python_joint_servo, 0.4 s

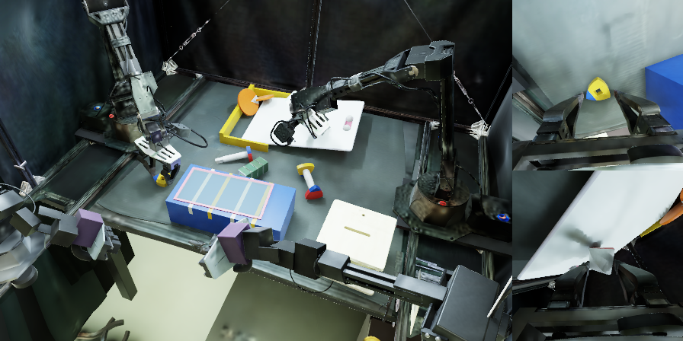R joints -6 18 16 -51 67 -34, 185 -84 96, 71 -6 -70, 42 84 35, 47. L joints -37 -5 50 0 43 -112, -155 277 18, -1 -1 -100, -29 -96 1, 62. Camera -799 -279 800, 68 27 -68, 37 -93 0
right.servo_j([-0.097, 0.309, 0.280, -0.883, 1.165, -0.593])
right.gripper.move(0.047)
left.servo_j([-0.649, -0.086, 0.877, 0.003, 0.747, -1.951])
left.gripper.move(0.062)

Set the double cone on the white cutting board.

right.servo_j([-0.103, 0.328, 0.281, -0.882, 1.164, -0.589])
right.gripper.move(0.062)
left.servo_j([-0.653, -0.063, 0.884, 0.005, 0.716, -1.949])
